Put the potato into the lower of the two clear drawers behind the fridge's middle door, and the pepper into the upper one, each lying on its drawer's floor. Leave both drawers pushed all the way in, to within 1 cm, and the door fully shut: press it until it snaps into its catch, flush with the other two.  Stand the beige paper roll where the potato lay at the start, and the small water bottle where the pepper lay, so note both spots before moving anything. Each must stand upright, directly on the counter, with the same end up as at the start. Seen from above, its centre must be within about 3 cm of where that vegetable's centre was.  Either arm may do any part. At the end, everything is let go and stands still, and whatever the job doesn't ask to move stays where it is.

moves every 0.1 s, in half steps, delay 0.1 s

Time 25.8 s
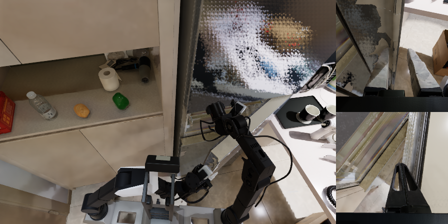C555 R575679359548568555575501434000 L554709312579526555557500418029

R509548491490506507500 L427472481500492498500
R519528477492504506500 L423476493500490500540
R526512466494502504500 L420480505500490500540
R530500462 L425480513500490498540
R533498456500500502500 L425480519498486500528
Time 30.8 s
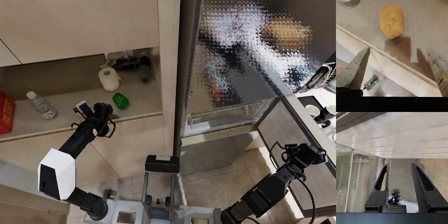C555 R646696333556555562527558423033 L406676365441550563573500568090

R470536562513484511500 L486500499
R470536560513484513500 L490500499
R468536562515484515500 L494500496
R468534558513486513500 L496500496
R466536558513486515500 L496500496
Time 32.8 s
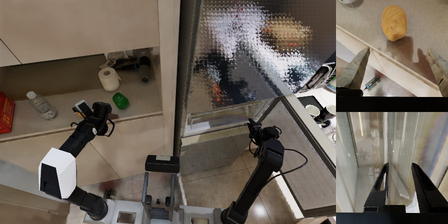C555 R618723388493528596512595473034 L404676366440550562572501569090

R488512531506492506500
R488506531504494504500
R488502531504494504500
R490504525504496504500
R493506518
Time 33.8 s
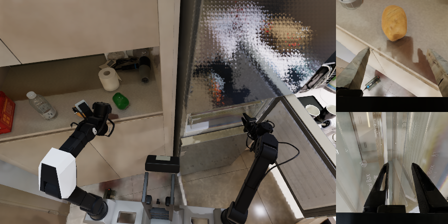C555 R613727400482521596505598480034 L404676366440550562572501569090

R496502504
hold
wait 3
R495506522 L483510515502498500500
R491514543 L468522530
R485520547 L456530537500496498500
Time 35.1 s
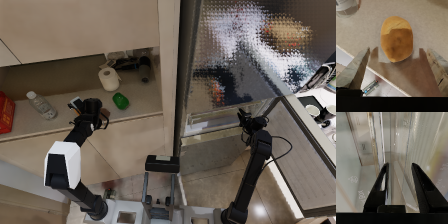C555 R611730411481520596505598481034 L392684377439550562571499571090

R497508510 L466530532
R496506504 L472524526
R498502500498498502467 L481518519
R500500500500498502467 L485514515
R500506498498500500478 L491512511
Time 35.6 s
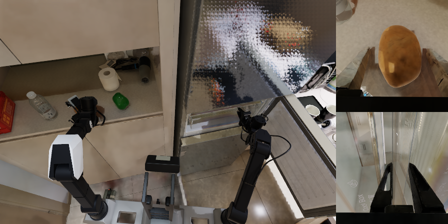C555 R610730413481519596505598482023 L385689383439550561570499571090

R500508498498500500478 L493510508
R500506498498500500478 L496506506
R500506498 L498504504
R501504490 L500504502500500500460
R503502484 L500502502500500500460
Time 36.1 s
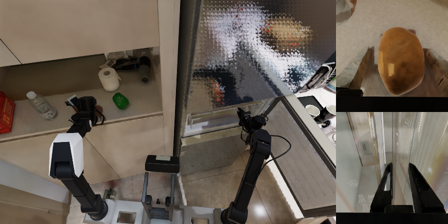C555 R610730413481519596505598482023 L384690384438550561570499571083

R506500470 L500502502500500500460
R509500457496500500490 L502502502500500500460
R512502443 L502502502500500500460
R514506433494500500490 L502502502500500500460
R515506425492500501490 L502490500
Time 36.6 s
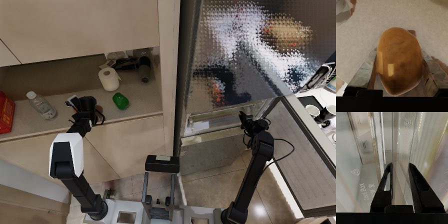C555 R612730407481520596505598481023 L384690384438550561570499571060

R517508423492500501490 L504478498
R517508423494500500490 L504474498
R517506425494502500490 L502472500
R517504425494502498490 L502476498
R517506423494502498490 L504478498
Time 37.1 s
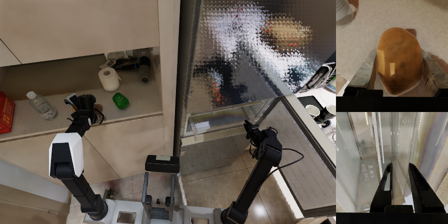C555 R616730389480523595505597478023 L384687384438551560570501571060

R517504423 L504480498
R517506423494502500490 L504480498
R511504451 L504484500
R511504455 L504488500
R511502455 L504490500
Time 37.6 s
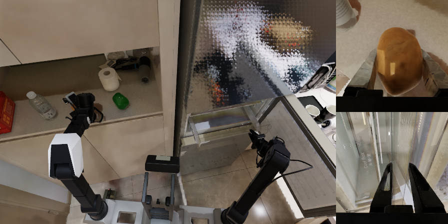C555 R619730374480525595506597475024 L384685383438551560570501572060

R513506449 L504492498
R508504467 L504492500
R506504474496502498490 L504492500
R506504474 L504494500
R506504472 L502496500
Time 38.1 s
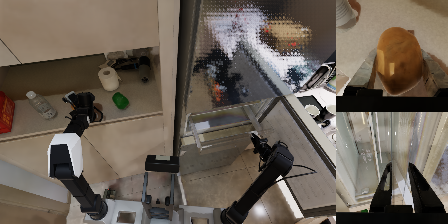C555 R621730367480526594506597475024 L384684383438550560570501571060

R506504476
R503504484
R503504486
R505504484
R505504480
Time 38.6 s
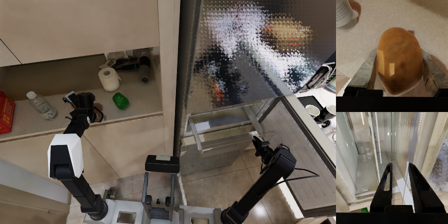C555 R621730364480527594507596474024 L384683383438550560570500571060

R505504480
R503504486
R503504492
R502504494
R502504494
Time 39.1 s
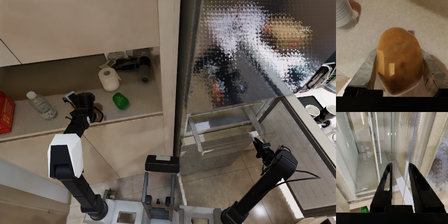C555 R622730361480527594507596474024 L384683383438550560570500571060

R502504494
R502504494
R502504496
R502504498
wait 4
R500502498498500500517 L527500490498514500490
R500502498498500500517 L555498483498528498490
R496490474498500502514 L573496475500534498490
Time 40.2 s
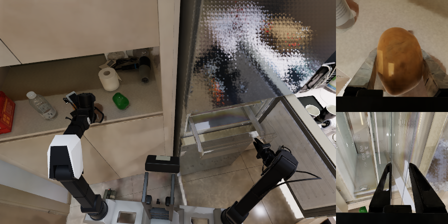C555 R622731360481528594507596473032 L387683383442551563574500568060

R489468455 L573496475500532500490
R473454452 L569500478498530500490
R460436464506496498500 L563500480498528498490
R459440479506494498500 L547500485500522500490
R455442485506494498500 L545500485500520500490
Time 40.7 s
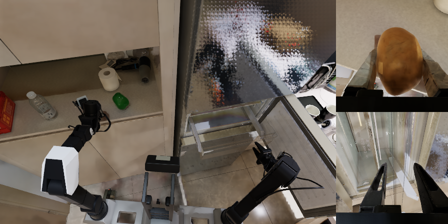C555 R618726351481530594504595470040 L403682378460552576588500547060

R449438487506494498500 L549502485498522500490
R449438491506494496500 L547500487498522500490
R447436493506492496540 L549500487498520500490
R441434494506490498540 L553500485498522500490
R446436495508492496538 L549502487498522500490
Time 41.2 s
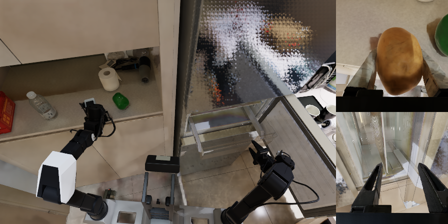C555 R608717348480530593505595471053 L413682375471552581594500534060

R446434497508490496518 L547502485498520500490
R444434496508488498507 L551502485498520500490
R448434495510488497500 L549502487498520500490
R447430493512488495500 L549502487498522500490
R443432490510486497500 L553502485498522500490
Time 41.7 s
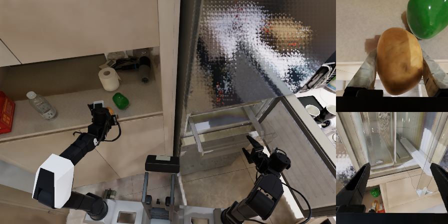C555 R595704345474528592505596472090 L427681372487553584599500515060

R447434491510484497500 L549502487498520500490
R445434487512482497500 L555502485498522502490
R439434484512480499500 L565500484498524502490
R455448487512486497500 L547500487500518500490
R455452487512486497500 L547502489500518500490
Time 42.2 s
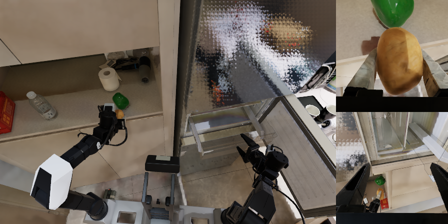C555 R585694343465525590506597476090 L439682368501554584600500499060

R443452482512482501500 L559500486500522500490
R430450476514480501500 L575500483498528500490
R426448473516480499500 L577502483498530502490
R424456471514480501500 L577502483498528502490
R422464471514480503500 L577502483498528500490
